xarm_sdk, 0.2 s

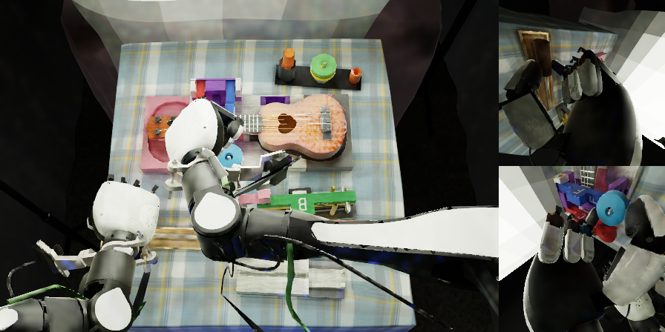R 450 51 90, 4 -1 -100, -92 -39 -4, 41, tips 40 108 71, 45 44 84, 26 79 3, 39 82 -12, 57 74 -22. L 344 215 18, 0 1 -100, 100 -7 0, 16, tips 24 -93 79, 24 -53 84, 19 -76 14, 35 -76 4, 52 -75 -7. Camera 151 -9 869, 34 3 -94, 1 -100 -3
right.set_servo_cartesian([450.5, 51.3, 90.2, -178.0, -1.3, -67.3])
right.set_gripper_position(379)
right.move_thumb(40.5, 107.7, 71.3)
right.move_index(44.7, 44.3, 83.7)
right.move_middle(25.8, 79.3, 3.4)
right.move_ring(39.1, 81.9, -12.1)
right.move_little(56.7, 73.7, -21.5)
left.set_servo_cartesian([344.0, 215.5, 18.0, -179.8, -0.6, 86.2])
left.set_gripper_position(148)
left.move_thumb(24.1, -93.3, 78.7)
left.move_index(24.0, -53.0, 83.6)
left.move_middle(18.7, -76.0, 14.2)
left.move_ring(35.1, -75.6, 3.7)
left.move_little(51.8, -74.8, -7.0)

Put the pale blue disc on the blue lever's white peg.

right.set_servo_cartesian([449.8, 52.0, 87.6, -178.2, -1.2, -67.0])
right.set_gripper_position(0)
right.move_thumb(40.5, 107.8, 71.3)
right.move_index(44.7, 44.2, 83.8)
left.set_servo_cartesian([344.0, 215.4, 17.2, -179.7, -0.5, 86.2])
left.set_gripper_position(0)
left.move_thumb(24.1, -93.9, 78.9)
left.move_index(24.0, -52.9, 83.6)
